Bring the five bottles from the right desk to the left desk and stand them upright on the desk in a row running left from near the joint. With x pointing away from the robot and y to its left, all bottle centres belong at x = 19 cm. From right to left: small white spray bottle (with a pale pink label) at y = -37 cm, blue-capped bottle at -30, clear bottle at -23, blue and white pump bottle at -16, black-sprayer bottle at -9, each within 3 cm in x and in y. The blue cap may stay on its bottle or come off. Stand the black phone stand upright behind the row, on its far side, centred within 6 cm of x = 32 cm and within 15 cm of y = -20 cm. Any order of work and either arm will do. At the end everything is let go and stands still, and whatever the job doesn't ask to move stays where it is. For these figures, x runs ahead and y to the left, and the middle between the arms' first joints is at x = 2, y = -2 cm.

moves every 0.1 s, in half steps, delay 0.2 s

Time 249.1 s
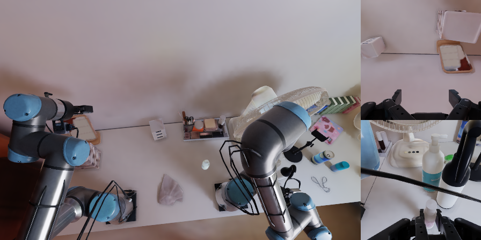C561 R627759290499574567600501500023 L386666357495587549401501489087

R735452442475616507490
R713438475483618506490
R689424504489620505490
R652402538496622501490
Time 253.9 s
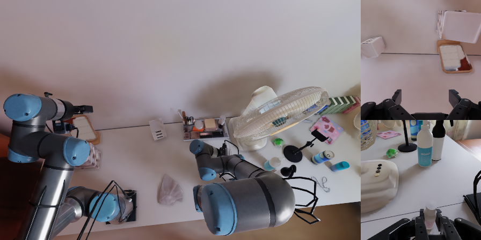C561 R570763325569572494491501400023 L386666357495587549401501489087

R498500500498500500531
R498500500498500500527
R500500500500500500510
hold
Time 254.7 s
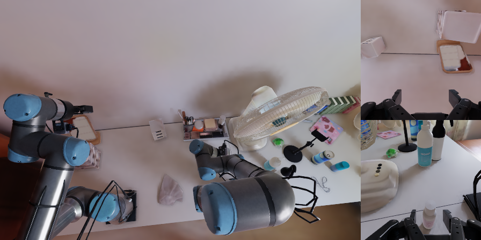C561 R570763325569572494491500400054 L386666357495587549401501489087

R484480500
R469462502
R434412499499500508500
R405368498500502514500
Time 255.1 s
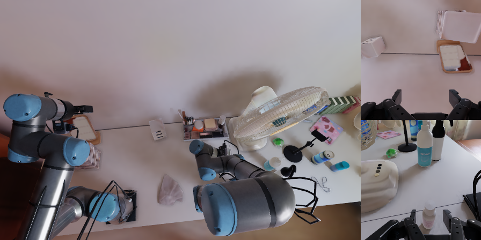C561 R570763325569572494491500400054 L386666357495587549401501489087

R395322470505510541500
R392288444508520566500
R425272412513536572500
R456268385515548571500
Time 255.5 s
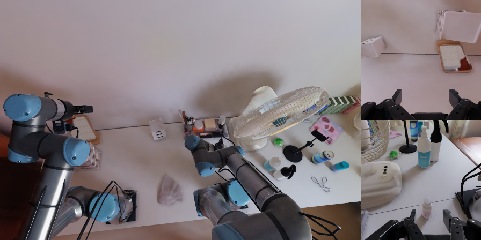C561 R560750325564577494490500400054 L386666357495587549401501489087

R502280375514560548534
R537292372509568525534
R570304380503570506534
R593312391497570494534
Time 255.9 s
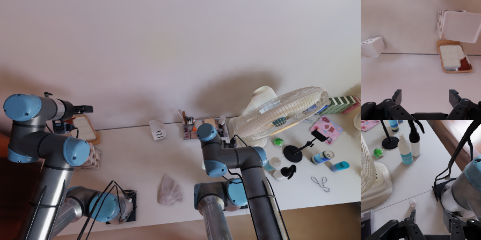C561 R554722314539591489472500404054 L386666357495587549401501489087

R620324415490564485523
R644332434486558480508
R669354459484546482500
R691374476486536484500
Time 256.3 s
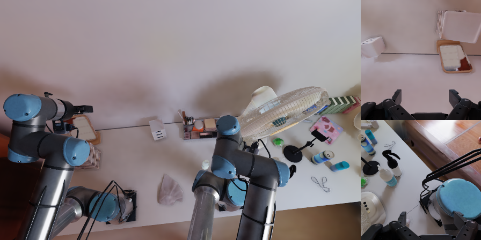C561 R565700302534591478446500416087 L386666357495587549401501489087

R710406495489522489500
R723432505493512493500
R730464514498500498500
R734490518502490502500
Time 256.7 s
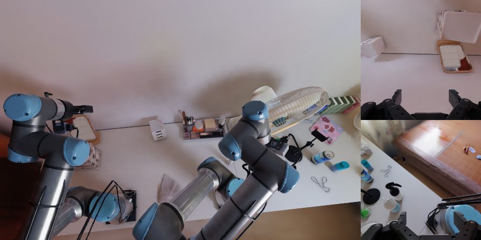C561 R587684300536588468433500426087 L386666357495587549401501489087

R731518522503482506500
R729538524505476509500
R725556523507470511500
R723568525508466513500
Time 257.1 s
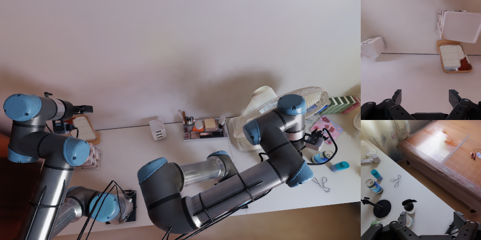C561 R614682302536588469435500424087 L386666357495587549401501489087

R719582524510464513500
R715590524510460515500
R710598525508458515500
R707604525508456515500
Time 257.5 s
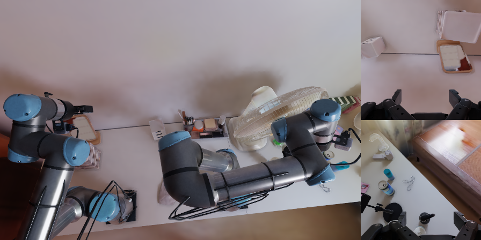C561 R641689306536591477445500416087 L386666357495587549401501489087

R705608525506454515500
R703612524506454515500
R701616524506452517500
R701620524504450517500
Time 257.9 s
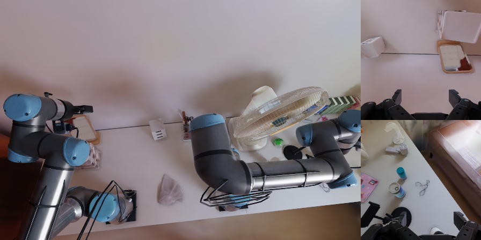C561 R666701309533593486462500408087 L386666357495587549401501489087

R689616522504452517500
R675612521502454514500
R661606519502458512500
R649600517502460512500
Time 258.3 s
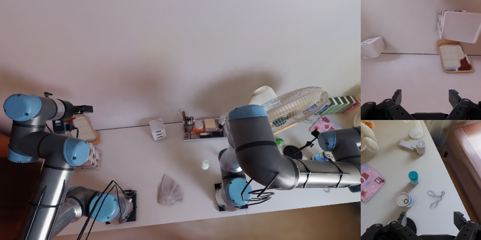C561 R690715312528596494481500402087 L386666357495587549401501489087

R629588515501464510500
R613580513501468510500
R593566510501474508500
R578554508499478506500
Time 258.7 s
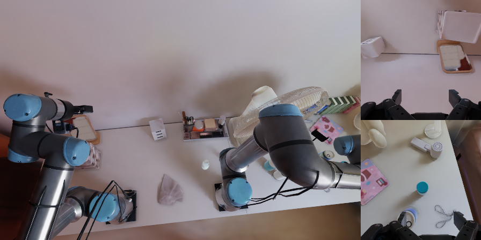C561 R708727314524597499498500400087 L386666357495587549401501489087

R554538505499484504500
R534524502500490502500
R520514501
R510508501
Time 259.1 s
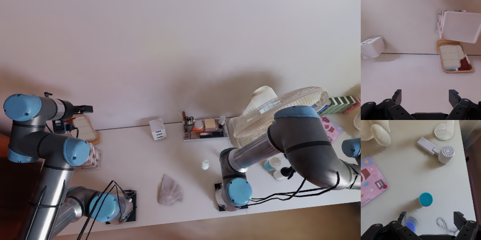C561 R718733315521598502508500400087 L386666357495587549401501489087

R506504501
R504504501
hold
hold
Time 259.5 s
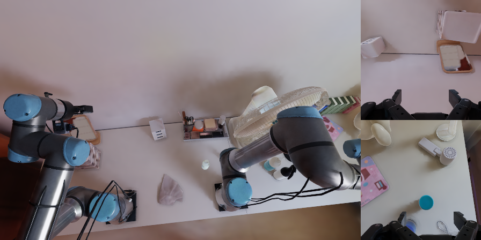C561 R719734315521598502509500400087 L386666357495587549401501489087

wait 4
R502514502
R506528503
R510556503
R513580506
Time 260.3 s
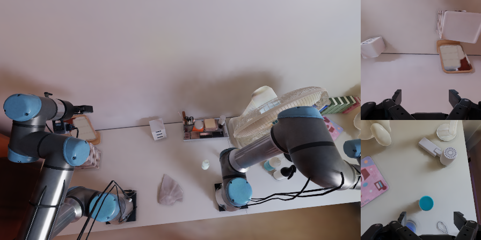C561 R720735315521598502510500400087 L386666357495587549401501489087

R517596506
R519608507
R519604507500500502476
R518598504500500502476
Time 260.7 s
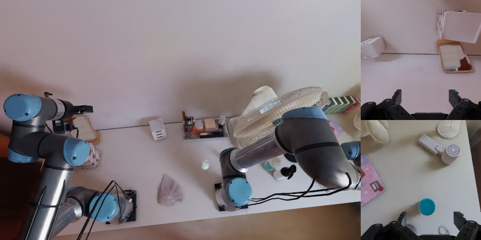C561 R722743315521598502509500400087 L386666357495587549401501489087

R514580504500500502476
R510564503
R506544503500500500460
R502528502500500500460
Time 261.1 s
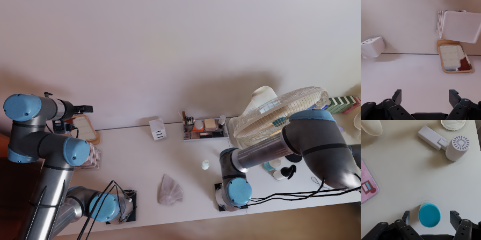C561 R724755316521598502509500400070 L386666357495587549401501489087

R500516502500500500460
R500510502500500500460
R498506502500500500460
R498504502500500500460
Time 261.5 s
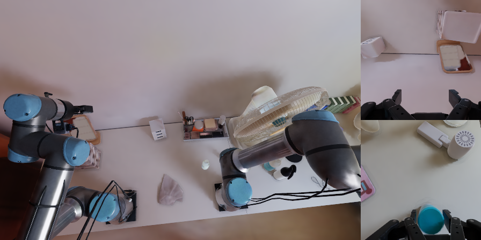C561 R725759316521598502509500400047 L386666357495587549401501489087

R498504502500500500460
R496504501500500502460
R496504501
R496504501
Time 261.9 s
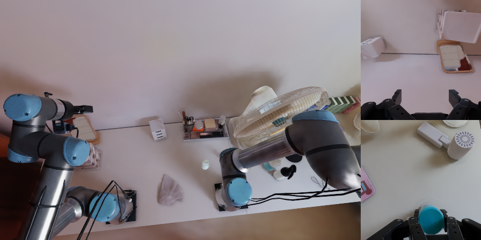C561 R725759316521598502509500400042 L386666357495587549401501489087

R496504501
R496504501
R493478495500502500490
R489450491500504500490
R462400465500518498490
R441354440501530496490
R400328416499546496490
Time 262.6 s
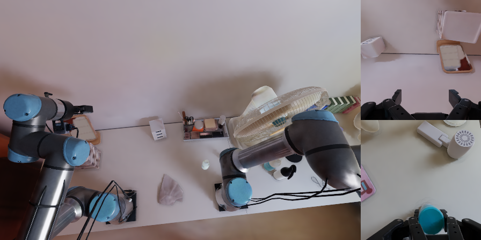C561 R724757316521598502508500400042 L386666357495587549401501489087

R365316402499558494490
R334324410499564494490
R315334422499566494490
R301352446499564496490
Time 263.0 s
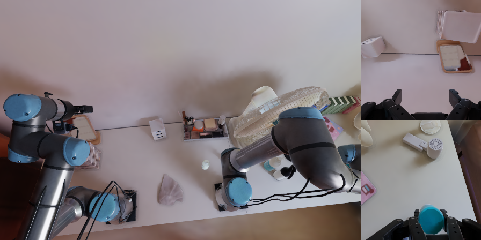C561 R715738307522597498492500400042 L386666357495587549401501489087

R294368467499560496490
R292382487498556498490
R290392503498552498490
R288400515498548498490
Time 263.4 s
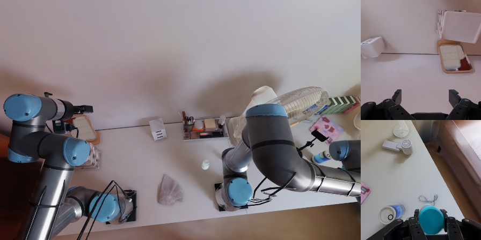C561 R692719300523597492465500406042 L386666357495587549401501489087

R287406523498546498490
R287410525497542496490
R285412525497542496490
R284416520495538493490
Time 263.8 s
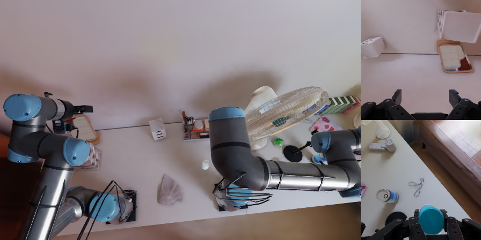C561 R667706301522597486447500415042 L386666357495587549401501489087

R282418516493538493490
R281422510493534491490
R280424504491532491490
R279430496491530491490
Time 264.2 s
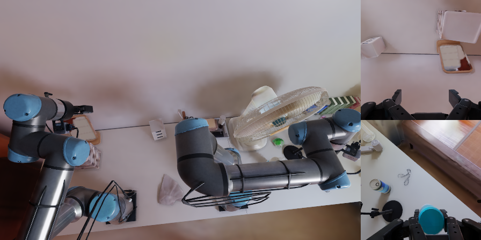C561 R641696304521596481433500426042 L386666357495587549401501489087

R278434489491526491490
R276444485491520491490
R275454481493516493490
R275476479495506495490
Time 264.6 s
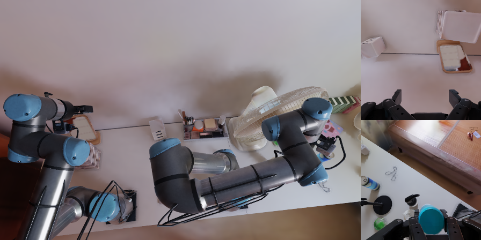C561 R615687305521594475424500435042 L386666357495587549401501489087

R277496479498498498490
R286532484504486502490
R295564492507476505490
R316606506513466512490
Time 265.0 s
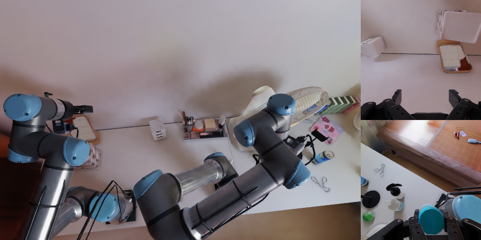C561 R587684303522593472422500438042 L386666357495587549401501489087

R332642519514458516490
R360672534514454518490
R385692550514454518490
R413704561510456513490
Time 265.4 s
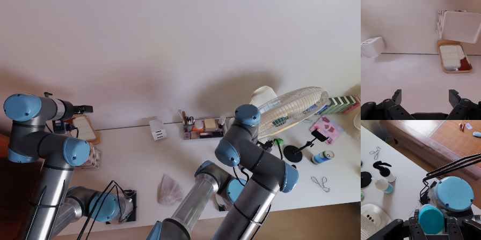C561 R565695305522595479430500428042 L386666357495587549401501489087

R434712570509458511490
R457704569505464507490
R471694567503470504490
R483678556502476502490
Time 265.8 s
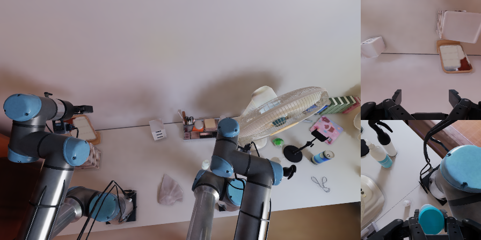C561 R554719312519597488445500417042 L386666357495587549401501489087

R490668549500480502490
R493648537500484500490
R496632528500488500490
R498608518500492500490
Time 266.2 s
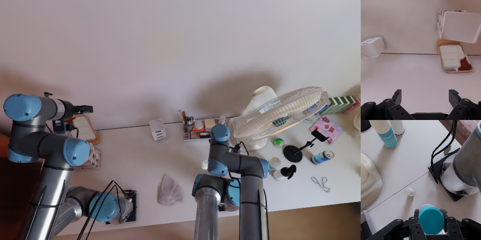C561 R551741320519598491454500411042 L386666357495587549401501489087

R499590510
R499562504
R500538502
R500522500
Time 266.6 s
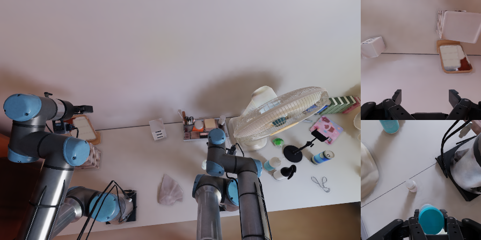C561 R551755323519598491458500409042 L386666357495587549401501489087

R500510500
R500504498
R500502498
hold
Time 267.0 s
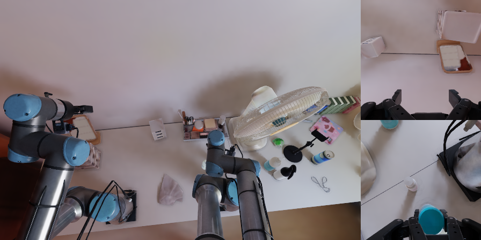C561 R551758323519598492458500409042 L386666357495587549401501489087

hold
R498502498500500500530
R498500498500500500530
R498500498500500500530
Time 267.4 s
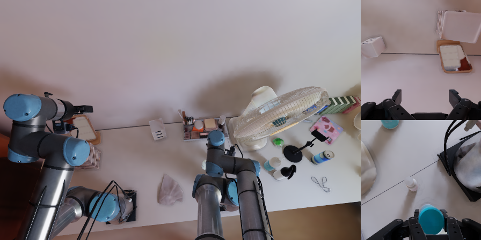C561 R551758323519598492458500409042 L386666357495587549401501489087

R498500498500500500530
R498500498498500500528
R500500498500500500512
hold
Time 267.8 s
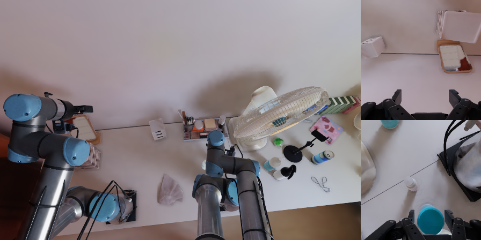C561 R551759323519598492458500409066 L386666357495587549401501489087

hold
hold
hold
hold
hold
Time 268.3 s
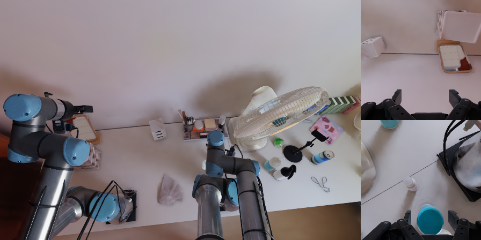C561 R551758323519598492458500409071 L386666357495587549401501489087

hold
R494472503
R489444505
R484382502500502500500
R478332495500506500500
R487294462498516498500
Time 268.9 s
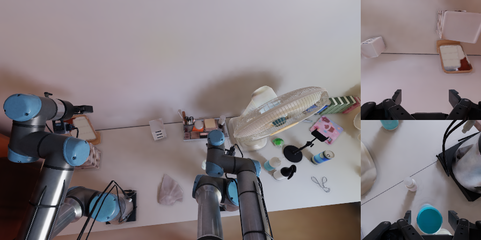C561 R550756323519598491458500409071 L386666357495587549401501489087

R495272431497524496500
R522274396493536489500
R547284371490544485500
R585306370485546478494
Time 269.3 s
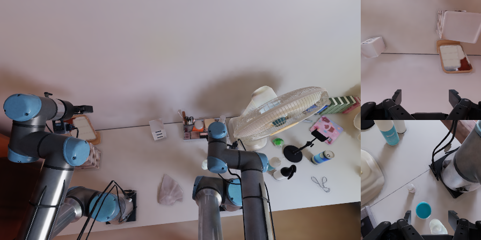C561 R549734320519598490453500412071 L386666357495587549401501489087

R615324378481544473494
R650346402478536471494
R673362424476528471490
R696386449477512473500
